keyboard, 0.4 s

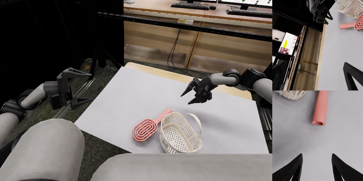R 231 472 403, -58 81 -1, -68 -48 56, 45. L -168 340 343, 96 15 23, -4 91 -42, 89. Base. Camera 559, 0 72 69, 100 0 0

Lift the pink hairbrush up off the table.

R> a25 f6 w6 k16 e3 l4 z4 L> d20 r13 w3 k1 e5
